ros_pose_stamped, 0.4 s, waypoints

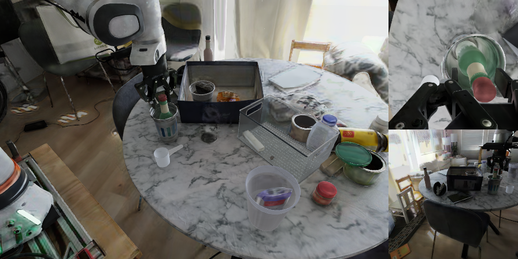R 462 -71 154, 0 0 -100, 99 -13 0, 52. Camera 115 -583 577, 51 54 -67, 68 -73 -7
pose: {position: {x: 0.4617, y: -0.0705, z: 0.1543}, orientation: {x: 0.751, y: 0.660, z: 0.000, w: 0.000}}
gripper: {position: 0.0524}

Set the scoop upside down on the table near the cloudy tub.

pose: {position: {x: 0.4613, y: -0.0714, z: 0.2111}, orientation: {x: 0.753, y: 0.658, z: 0.002, w: -0.009}}
